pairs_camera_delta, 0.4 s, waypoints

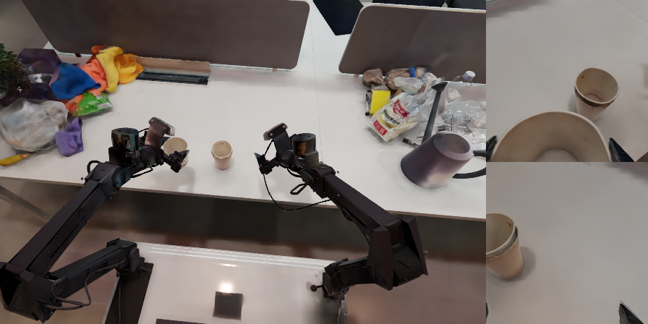R 80 -42 859, -53 -31 79, 79 -51 33, 87. L -201 -48 796, 51 -31 80, 80 51 -31, 73. Camera 871, 2 -53 -85

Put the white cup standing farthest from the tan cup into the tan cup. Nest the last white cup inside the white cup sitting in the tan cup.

R: position x=-1 y=+4 z=+0 rotation rx=-0.4 ry=-0.4 rz=-1.0 grip=+1 | L: position x=+129 y=-51 z=+53 rotation rx=-0.1 ry=-0.5 rz=+0.3 grip=-3
